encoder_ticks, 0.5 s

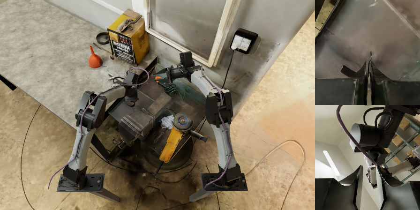R joints 17 142 123 -25 -61 94, 496 -12 279, 8 94 -33, -71 -18 -68, 23. L joints -25 140 103 -27 -6 -24, 490 121 62, 46 -8 -89, 0 -100 9, 3. Camera -148 -18 1065, 51 -1 -86, 0 -100 0
2244,3660,3445,1767,1355,3120,23,1767,3636,3222,1746,1975,1770,3

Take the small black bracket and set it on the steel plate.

2245,3666,3447,1769,1358,3123,23,1766,3669,3223,1732,1956,1788,0
